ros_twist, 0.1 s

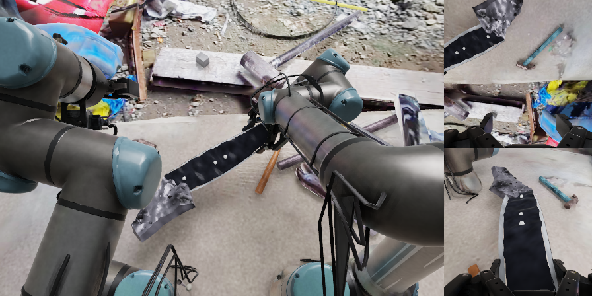R 410 -85 118, -30 63 -71, 91 42 -1, 75. L 375 233 408, 46 0 -89, 0 100 1, 88. Camera -26 13 942, 45 -1 -89, -4 -100 -1

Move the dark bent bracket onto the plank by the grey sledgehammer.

right_twist: {linear: {x: 0.087, y: -0.116, z: 0.082}, angular: {x: 0.01, y: -0.01, z: -1.05}}
right_gripper: {position: 0.035}
left_twist: {linear: {x: 0.000, y: 0.000, z: 0.000}, angular: {x: 0.00, y: 0.00, z: 0.00}}
left_gripper: {position: 0.088}
